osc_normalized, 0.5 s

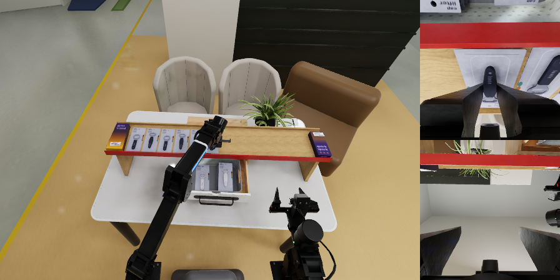R 245 -271 351, 100 -3 -3, 3 100 -2, 84. L 559 7 248, 51 -2 -86, 5 100 1, 17. Camera -116 57 1095, 63 -4 -77, -2 -100 3

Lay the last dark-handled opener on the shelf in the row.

[0.000, 0.000, 0.000, 0.000, 0.000, 0.000, -1.00, -0.002, -0.005, -0.028, 0.001, 0.020, 0.011, 1.00]
